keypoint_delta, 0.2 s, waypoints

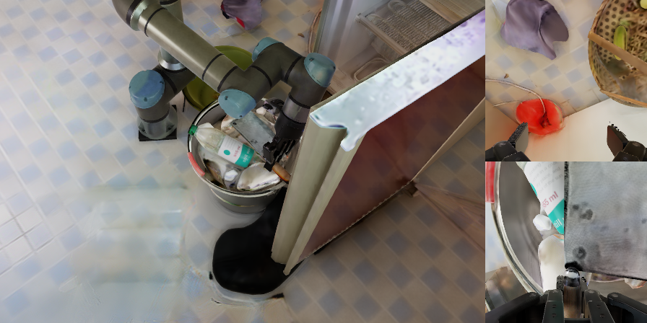R 82 1023 499, -31 87 -39, 67 49 56, 18. L 17 896 1521, 50 87 2, -8 2 100, 87. Camera 1339, 0 90 44, 100 0 0

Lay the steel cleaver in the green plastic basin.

R500500500511509510488492490
